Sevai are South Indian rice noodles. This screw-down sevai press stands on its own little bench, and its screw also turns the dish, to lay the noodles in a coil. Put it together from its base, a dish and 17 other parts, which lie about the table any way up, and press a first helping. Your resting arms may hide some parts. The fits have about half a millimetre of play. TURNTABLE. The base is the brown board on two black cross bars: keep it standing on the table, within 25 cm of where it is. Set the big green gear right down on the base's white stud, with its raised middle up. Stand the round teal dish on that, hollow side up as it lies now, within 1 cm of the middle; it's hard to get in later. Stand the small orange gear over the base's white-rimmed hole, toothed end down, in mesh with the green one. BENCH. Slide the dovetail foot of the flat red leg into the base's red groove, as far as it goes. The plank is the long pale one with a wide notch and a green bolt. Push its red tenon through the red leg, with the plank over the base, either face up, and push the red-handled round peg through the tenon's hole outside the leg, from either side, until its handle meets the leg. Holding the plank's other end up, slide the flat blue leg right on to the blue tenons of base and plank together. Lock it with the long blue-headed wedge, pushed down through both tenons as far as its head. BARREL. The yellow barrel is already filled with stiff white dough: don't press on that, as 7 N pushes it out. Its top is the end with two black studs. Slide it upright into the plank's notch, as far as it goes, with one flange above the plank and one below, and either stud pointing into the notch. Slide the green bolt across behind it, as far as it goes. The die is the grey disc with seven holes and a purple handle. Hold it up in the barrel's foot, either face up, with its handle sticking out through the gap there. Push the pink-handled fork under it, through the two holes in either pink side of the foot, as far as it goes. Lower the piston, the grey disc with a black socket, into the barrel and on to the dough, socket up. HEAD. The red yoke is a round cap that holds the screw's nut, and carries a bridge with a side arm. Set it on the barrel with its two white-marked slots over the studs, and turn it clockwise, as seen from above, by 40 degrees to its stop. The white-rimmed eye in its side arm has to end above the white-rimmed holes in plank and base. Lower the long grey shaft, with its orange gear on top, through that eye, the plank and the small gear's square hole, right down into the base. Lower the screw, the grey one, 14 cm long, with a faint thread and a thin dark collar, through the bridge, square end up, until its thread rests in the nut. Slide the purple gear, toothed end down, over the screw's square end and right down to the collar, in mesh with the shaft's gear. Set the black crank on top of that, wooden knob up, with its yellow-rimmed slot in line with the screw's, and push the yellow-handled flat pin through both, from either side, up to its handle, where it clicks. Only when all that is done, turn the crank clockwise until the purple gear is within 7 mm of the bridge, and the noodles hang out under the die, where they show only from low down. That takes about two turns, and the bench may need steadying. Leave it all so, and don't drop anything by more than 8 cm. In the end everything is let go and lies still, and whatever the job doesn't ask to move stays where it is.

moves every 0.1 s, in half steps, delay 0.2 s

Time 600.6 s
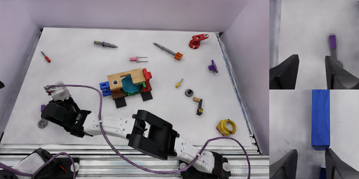C563 R426666317448548571582505557030 L387617315494572569600500509030

R508542515500500490500
R508544515500500490500
R510544514500500490500
R510542514500500490500
